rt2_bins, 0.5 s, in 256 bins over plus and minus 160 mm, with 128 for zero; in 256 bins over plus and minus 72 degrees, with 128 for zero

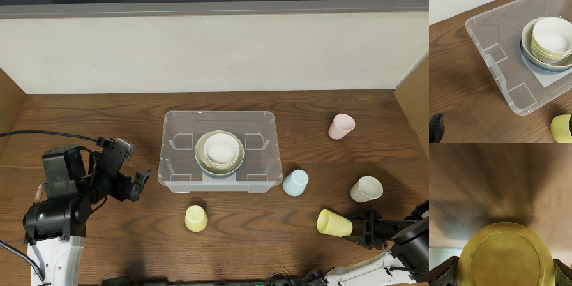R 175 -413 37, 22 64 -73, -95 31 -1, 61. L 290 214 287, 67 -38 -64, -49 -87 0, 92. Camera 21 20 883, 49 -2 -87, -3 -100 1

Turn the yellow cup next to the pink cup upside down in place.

0 128 128 155 128 127 128 100 128 128 128 128 128 128 2
